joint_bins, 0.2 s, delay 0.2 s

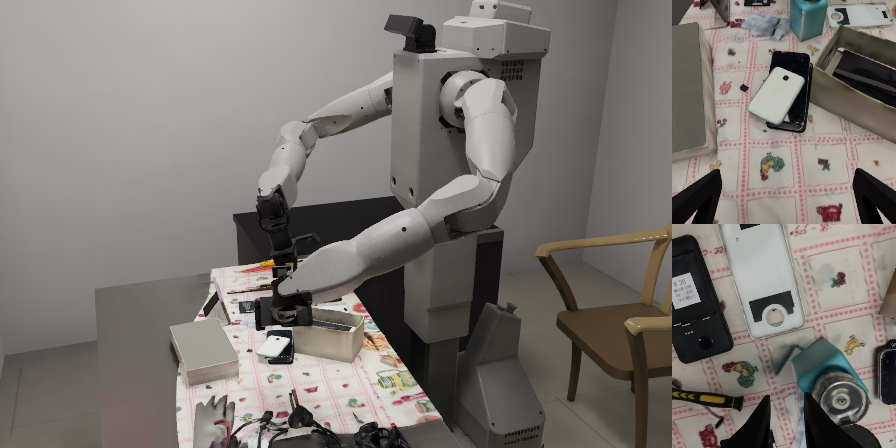R joints -62 -27 89 88 11 8 78, 492 35 129, -24 13 -96, 38 92 3, 21. L joints 57 55 -75 -58 36 -21 83, 614 367 177, -15 -73 -67, -98 21 0, 81. Camera 974 1695 913, -33 -88 -34, -94 35 0

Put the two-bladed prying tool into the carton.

128 120 130 128 130 141 128 60 128 128 128 128 128 128 128 229
